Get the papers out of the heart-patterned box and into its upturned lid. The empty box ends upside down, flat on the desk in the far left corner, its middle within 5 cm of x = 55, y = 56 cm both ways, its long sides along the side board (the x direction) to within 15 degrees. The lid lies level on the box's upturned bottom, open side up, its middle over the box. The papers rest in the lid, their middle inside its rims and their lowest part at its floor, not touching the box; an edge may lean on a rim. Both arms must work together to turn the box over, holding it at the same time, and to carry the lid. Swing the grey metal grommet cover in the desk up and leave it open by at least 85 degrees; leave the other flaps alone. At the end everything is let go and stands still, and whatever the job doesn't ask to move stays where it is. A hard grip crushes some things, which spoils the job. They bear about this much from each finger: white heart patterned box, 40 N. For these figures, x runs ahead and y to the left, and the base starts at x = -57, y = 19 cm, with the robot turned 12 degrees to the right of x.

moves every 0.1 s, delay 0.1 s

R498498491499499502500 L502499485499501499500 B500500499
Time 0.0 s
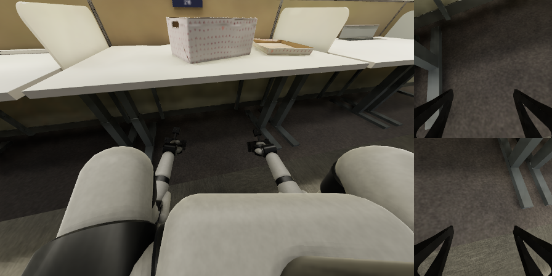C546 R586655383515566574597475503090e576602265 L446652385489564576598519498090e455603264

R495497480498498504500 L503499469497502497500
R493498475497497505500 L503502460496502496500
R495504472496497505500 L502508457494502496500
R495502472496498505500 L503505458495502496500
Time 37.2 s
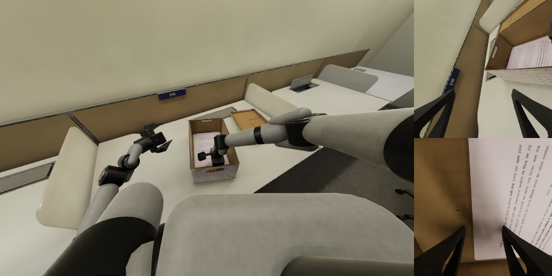C546 R511659345498600506486493599055e562551304 L450595348553520583541580455084e433597220

R503498501
R503498502500500500460
R503500502500500500460
R502500502500501499460
R500499500500500500480
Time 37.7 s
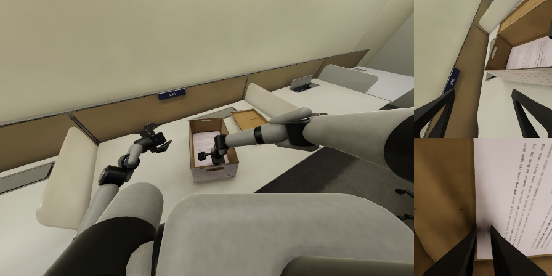C546 R512659345499600507486493599009e563551304 L450595348553520583541580455084e433597220

R501500500500500500492
R500500500500500500492
R500499501500500500492
R500504501
R501506501
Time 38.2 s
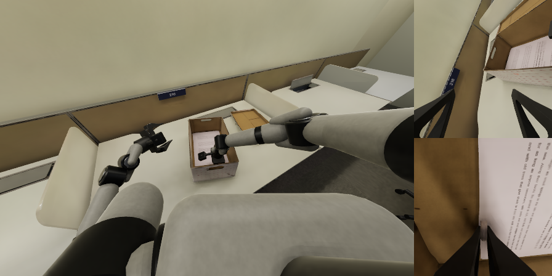C546 R512659346499600507487493599009e563551304 L450595348553520583541580455084e433597220

R501506500
R501504499
R501502499
R502501498
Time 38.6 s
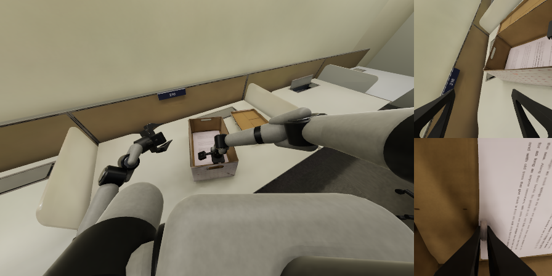C546 R512659346498600507487493599009e563551304 L450595348553520583541580455084e433597220

R501500498
R500500498
hold
hold
hold
R501500499
R500500500
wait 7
R499493500502499500492
R499486501503499501492
R500474503506498501492
R503466506508498500492
R504455510512496501492
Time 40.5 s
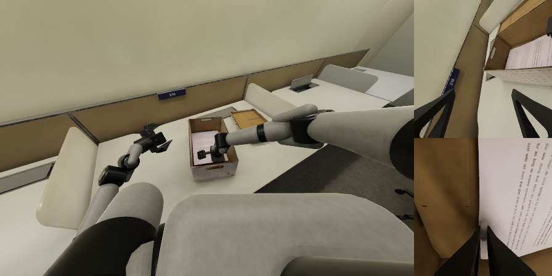C546 R511651347496599513484486598009e566546304 L450595348553520583541580455084e433597220

R504448511514495502492
R505445513517494503492
R505447514518493504492
R506452513518493505492
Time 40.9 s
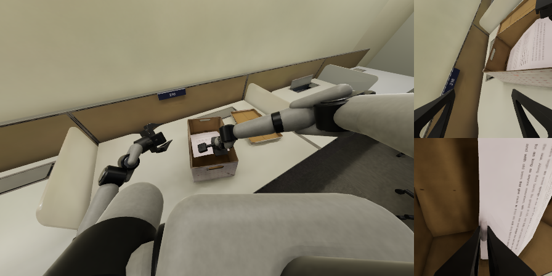C546 R512631350490594533478465591009e574534301 L450595348553520583541580455084e433597220

R506455515518493505492
R505455515519492505492
R504454514519491506492e524481483
R504453514518491507492e525483481
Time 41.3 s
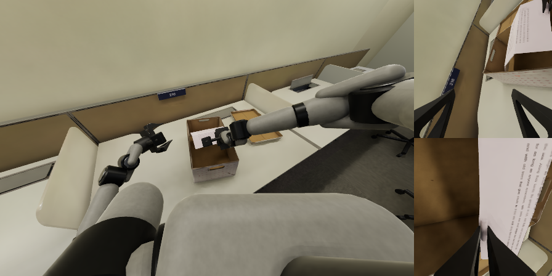C546 R514615355480582553472443577009e583525296 L450595348553520583541580455084e433597220

R504453513517492508492
R503450515518491508492
R503450514518491508492
R504451513517491508492
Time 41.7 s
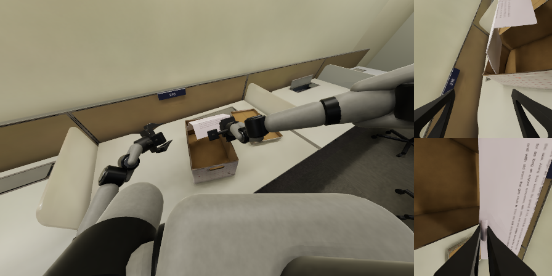C546 R516598360465565567471424559009e591519288 L450595348553520583541580455084e433597220

R504450512516490509492
R506447512516491509492
R506444512517492509492e521496478
R504441510516492509492e520499480
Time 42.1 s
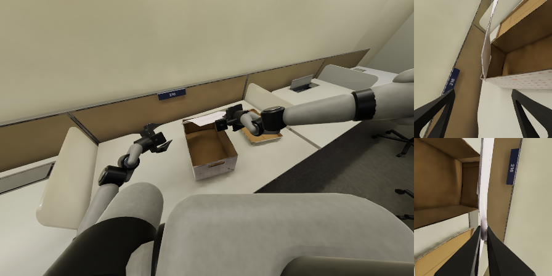C546 R517577365448543574475410536009e597514281 L450595348553520583541580455084e433597220

R505446506513493510492
R507449504512495510492
R505444505512496510492
R516447506511498508492e515500482
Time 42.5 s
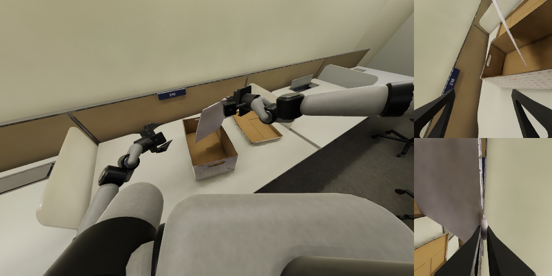C546 R519557367438523575486403519009e603513274 L450595348553520583541580455084e433597220

R529450508511501507492e518501479
R541475509506505503492
R541497506500506501492
R536496505500505501492
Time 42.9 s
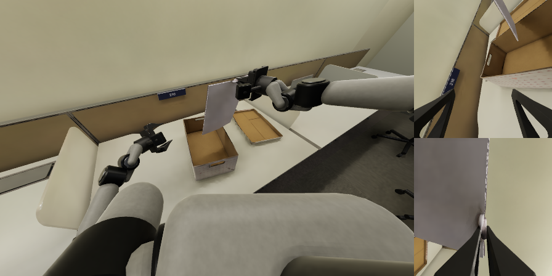C546 R530544370439512578492401509009e608513267 L450595348553520583541580455084e433597220

R539496507501506501492e511503485
R540496508500506501492e511505486
R539503505499506500492
R536506504498505500492
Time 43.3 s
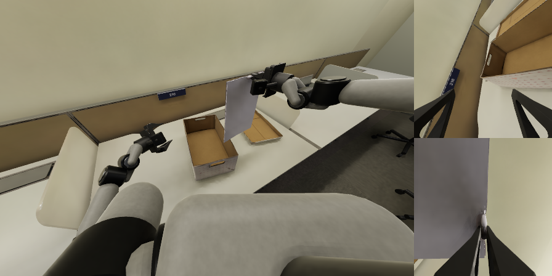C546 R545542373446511583494401509009e611513262 L450595348553520583541580455084e433597220

R537502505499505500492
R540498507500506499492
R540497507500506500492
R539498507500506500492
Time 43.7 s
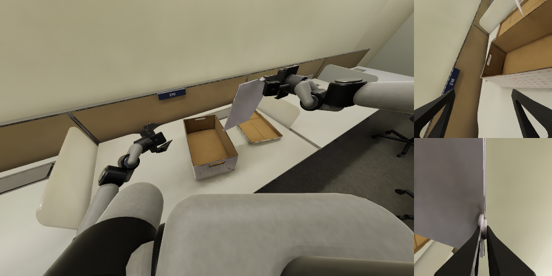C546 R559543376451512587493401511009e612513258 L450595348553520583541580455084e433597220

R539499507500506500492e506503493
R538498506500506501492e506504493
R539502505499506500492
R536506504498506500492
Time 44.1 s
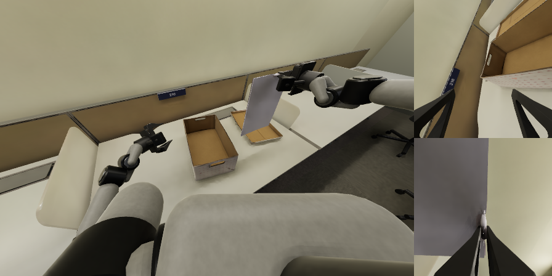C546 R574542378458512590495401510009e613513256 L450595348553520583541580455084e433597220

R540502507499507500492
R539498507499506500492
R537497506499505500492
R538500506499506500492
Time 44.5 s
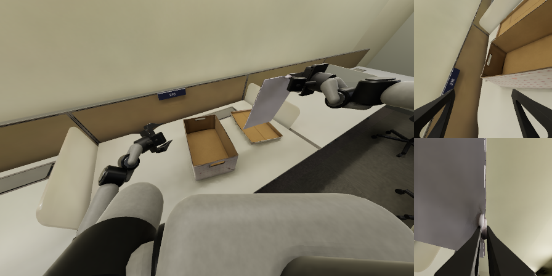C546 R589543381466513593495401512009e614514255 L450595348553520583541580455084e433597220

R539500506499506500492
R538500506499506500492
R538499506500506500492
R536500506500505501492
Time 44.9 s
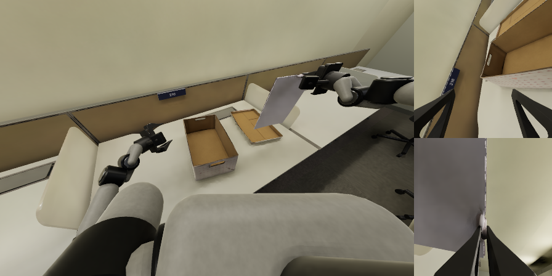C546 R604543384474513596495401513009e614515256 L450595348553520583541580455084e433597220

R533500506499505501492e505508503
R519500504499503501492e505507501
R515505501499502501492
R517507501498503500492
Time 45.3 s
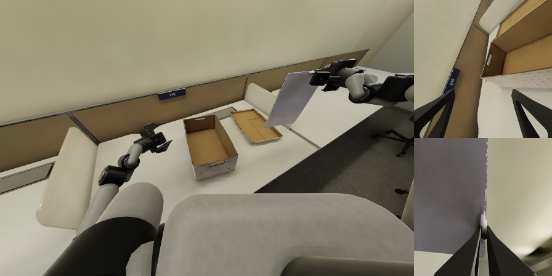C546 R614543385479513597497401513009e615517257 L450595348553520583541580455084e433597220

R518501503
R514495503500502500492
R509498503
R506501503500501501492
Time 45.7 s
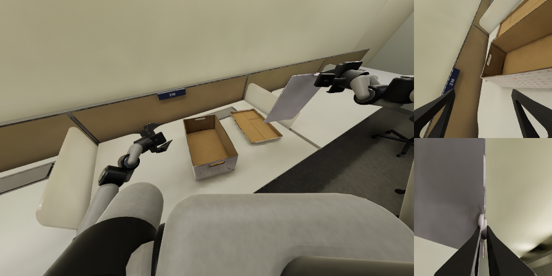C546 R621543386483514597496401514009e616518257 L450595348553520583541580455084e433597220

R506500503
R506499502
R507498502500501500492
R506499502
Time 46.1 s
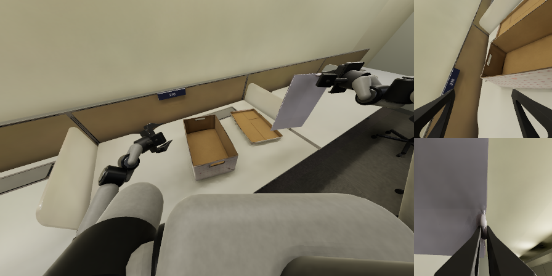C546 R624543386484514598497401514009e616518258 L450595348553520583541580455084e433597220

R502499502
hold
hold
hold
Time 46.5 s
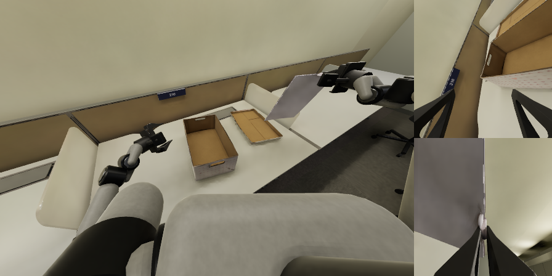C546 R624543387485514598497401514009e616518258 L450595348553520583541580455084e433597220

R499499501
hold
hold
hold
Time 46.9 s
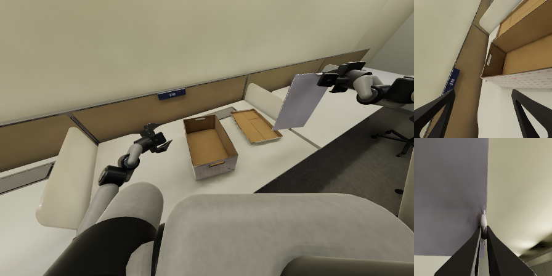C546 R624543387485514598497401514009e616519259 L450595348553520583541580455084e433597220

B505501503
B510501505
B515502507
B518502508
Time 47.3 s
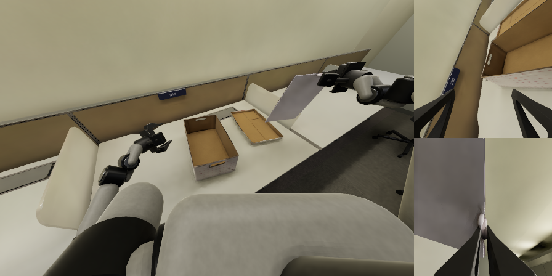C546 R624543388484514598497401514009e615519260 L449595349552520583541580455084e433597221

B519502509
B519502509
B519502509
B519502509
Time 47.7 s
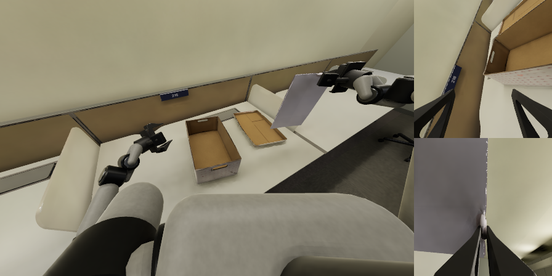C546 R622540387485514598497401514009e613516259 L448592350553520582540580455084e430594222

B519502509
B519502509
B519502508
B519502508
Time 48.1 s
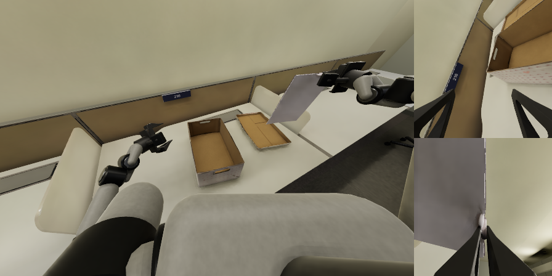C546 R625542391484514598497401514009e616518263 L451595352553520583541580455084e433597224

B519502508
B519502509
B519501509
B519501509
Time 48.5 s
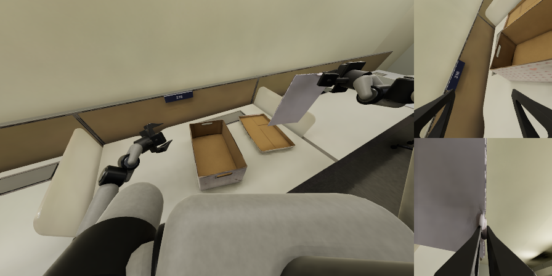C546 R626544390484514598497401514009e617520262 L452596351553520583541580455084e434598223

B519501509
B519502508
B519502508
B519502509
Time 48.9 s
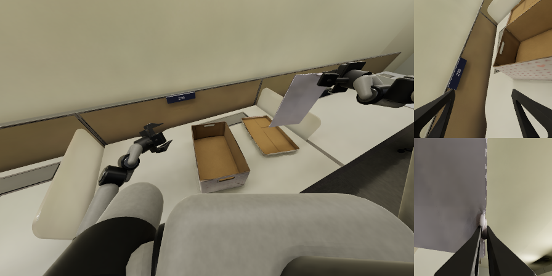C546 R625541393484514598497401514009e618517265 L451593353552520583541580455084e435595225

B519502509
B519502509
B519502508
B514501506
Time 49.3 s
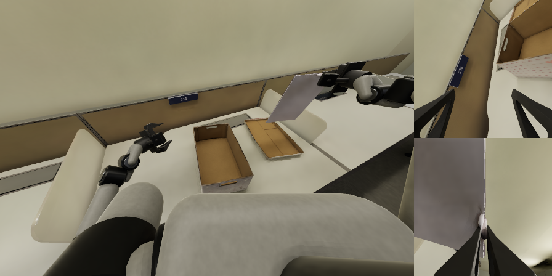C546 R626542395483514598497401514009e619518266 L452594354552520583541580455084e436596226

B510500503
B505500501
hold
hold
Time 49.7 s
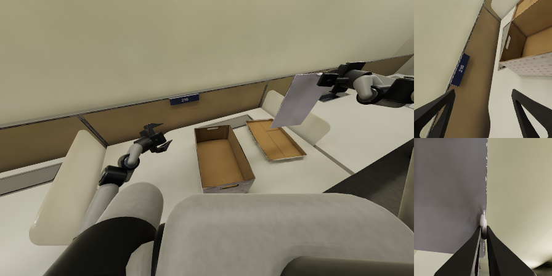C546 R631542386487514598497401514009e619518257 L456594351555520581539580454084e435596224

hold
hold
hold
hold
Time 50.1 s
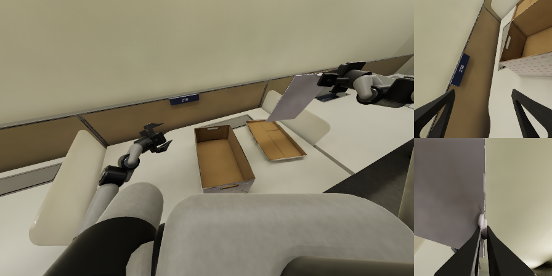C546 R631542386487514598497401514009e619518257 L456594351555520581539580454084e435596224

hold
hold
hold
hold
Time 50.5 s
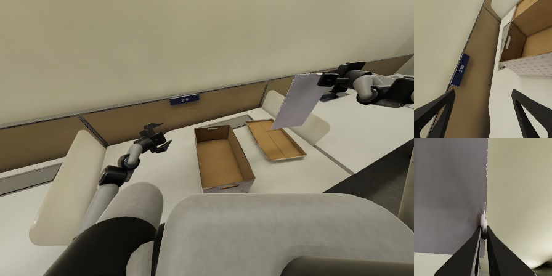C546 R631542386487514598497401514009e619518257 L456594351555520581539580454084e435596224

hold
hold
hold
hold
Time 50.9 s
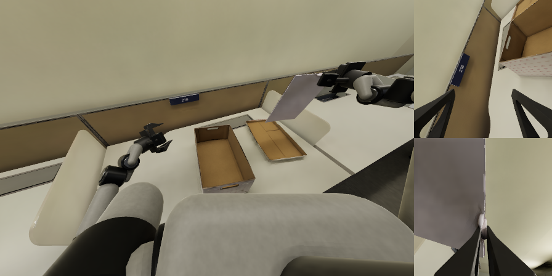C546 R631542386487514598497401514009e619518257 L456594351555520581539580454084e435596224

hold
hold
hold
hold
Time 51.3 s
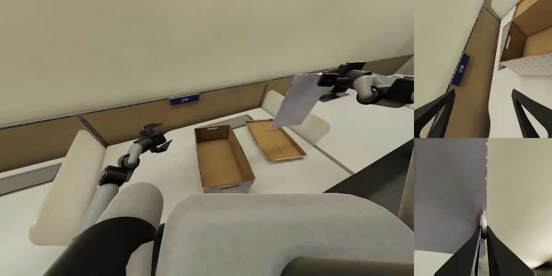C546 R631542386487514598497401514009e619518257 L456594351555520581539580454084e435596224

hold
hold
hold
hold
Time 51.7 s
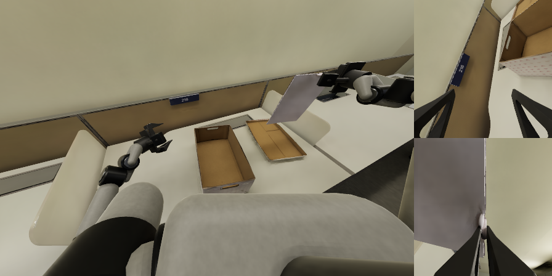C546 R631542386487514598497401514009e619518257 L456594351555520581539580454084e435596224

hold
hold
hold
hold
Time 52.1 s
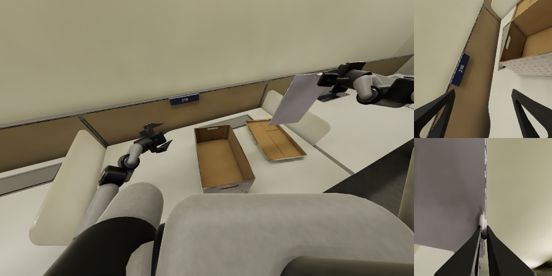C546 R631542386487514598497401514009e619518257 L456594351555520581539580454084e435596224

hold
hold
hold
hold
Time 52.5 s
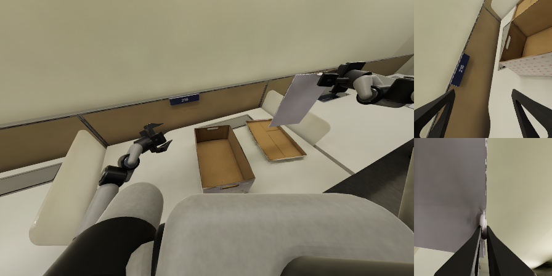C546 R631542386487514598497401514009e619518258 L456594351555520581539580454084e435596224

hold
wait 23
R499513506498500500492
R498527512497499500492
R497533514496499500492
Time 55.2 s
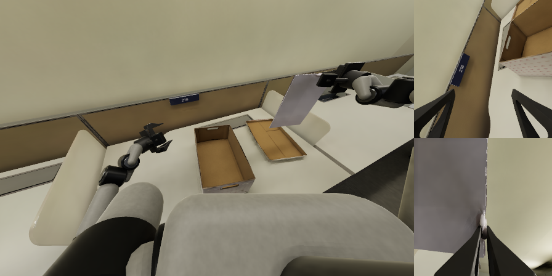C546 R631545388487515598497401515009e619520260 L456594351555520581539580454084e435596224

R495536514495499500492
R496532515496499499492
R497527514497499500492
R496531511496498500492
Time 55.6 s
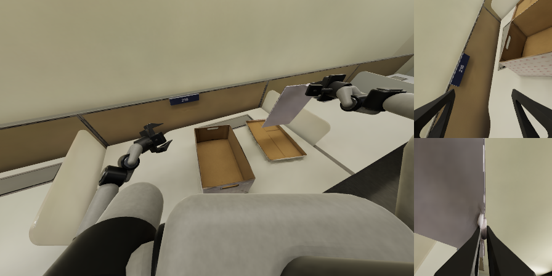C546 R630558393486521597496402520009e618527266 L456594351555520581539580454084e435596224

R496536509495498500492
R497533508496499500492e499523510
R497534505496500500492e499522507
R498538501495500499492
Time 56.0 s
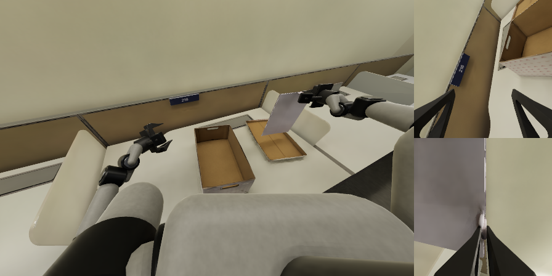C546 R630569396485525596495403525009e618535270 L456594351555520581539580454084e435596224

R497537500494499499492
R501536493494500499492
R502533487494500499492
R503528486495500499492
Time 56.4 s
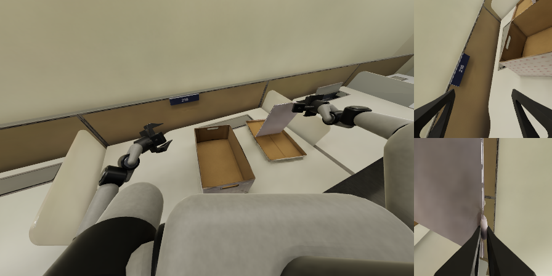C546 R629584394484534593494406533009e618539271 L456594351555520581539580454084e435596224

R505521478495500499492
R505522468493500498492
R508517469493501499492
R510513471494501499492
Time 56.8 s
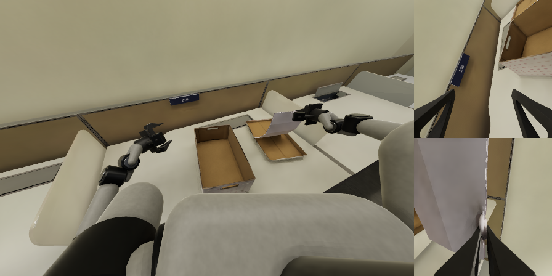C546 R630592384484541590493409541009e619537266 L456594351555520581539580454084e435596224

R509515469494501499492e507488481
R508514470495501498492e506490482
R508521470493501498492
R508523470493501498492
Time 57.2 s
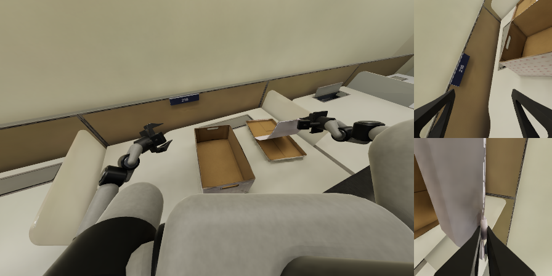C546 R632597374485548586491412547009e621533261 L456594351555520581539580454084e435596224

R508521474494501499492
R507525475493501499492
R505526476492501499492
R504524479493500499492
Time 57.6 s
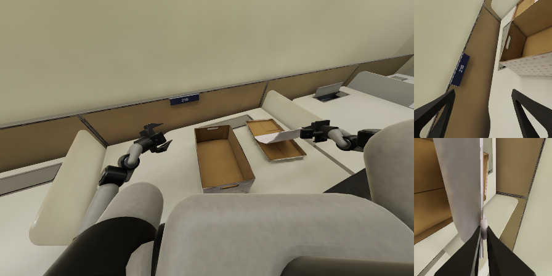C546 R634607364486556582491417555009e622532258 L456594351555520581539580454084e435596224

R503530484491500498492
R503536488489500497492
R503534491490501498492
R499536497489500499492
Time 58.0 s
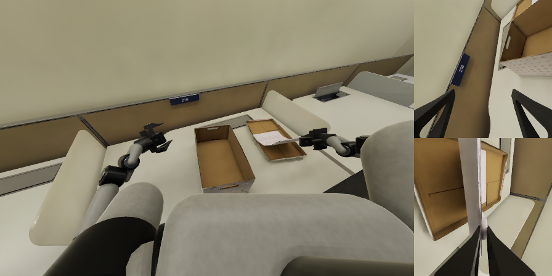C546 R635619359487566574489425566009e622535259 L456594351555520581539580454084e435596224

R499536504488500498492
R498532506490500498492
R494534505489500499492
R495538506486500498492
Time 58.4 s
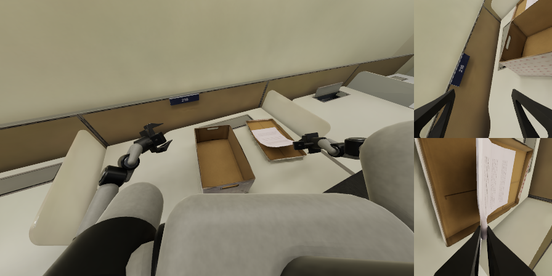C546 R636631361490577563487437576009e620543264 L456594351555520581539580454084e435596224

R496532507488500498492
R493529508488499499492
R494527508487499499492
R494524507488500499492
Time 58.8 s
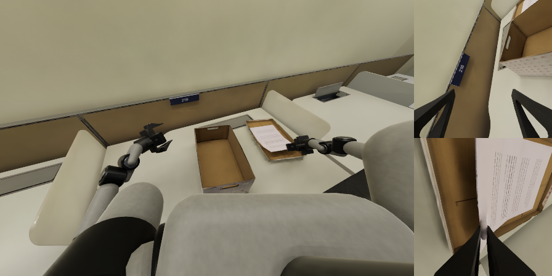C546 R636644363493588547486453587009e616552271 L456594351555520581539580454084e435596224

R492517509490499499492e486519517
R494512509492499499492
R495513506493500499492
R495514501493500499492
